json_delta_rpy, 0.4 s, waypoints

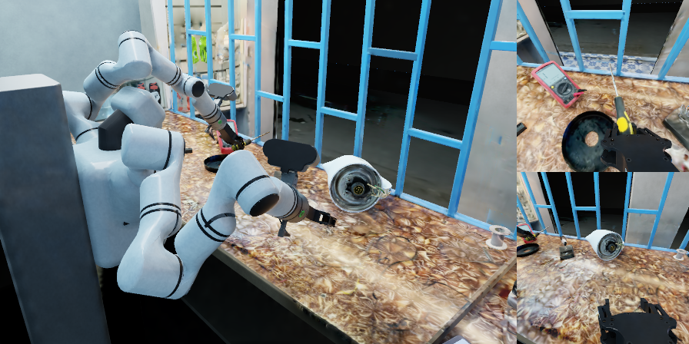R 243 -422 141, 77 29 -57, 36 -93 0, 62. L 485 149 99, 65 19 -74, 22 -97 -6, 29. Camera -335 -907 559, 60 70 -39, 76 -66 0

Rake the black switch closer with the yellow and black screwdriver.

{"left": {"position": {"x": -3.9, "y": -16.0, "z": -5.0}, "rotation": {"roll": -1.1, "pitch": 0.3, "yaw": 1.3}, "grip": 0.00}}
